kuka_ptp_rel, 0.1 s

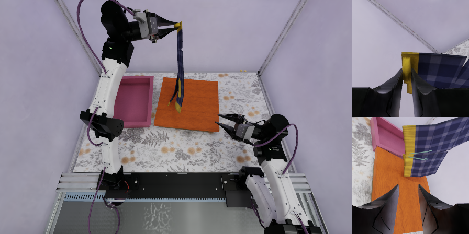R joints -4 36 26 10 -76 -44, 206 -159 275, 30 95 0, 68 -21 70, 29. L joints -16 120 145 -6 67 32, 443 23 529, 10 -99 12, -62 -16 -77, 12. Camera -116 14 846, 51 1 -86, 1 -100 -1

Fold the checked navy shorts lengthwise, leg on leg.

R: PTP_REL {A1 -0.07, A2 0.10, A3 -0.05, A4 0.33, A5 -0.17, A6 0.01}
R: GRIP(28.2)
L: PTP_REL {A1 -0.03, A2 -0.07, A3 -0.08, A4 0.28, A5 0.03, A6 -0.01}
L: GRIP(0.0)
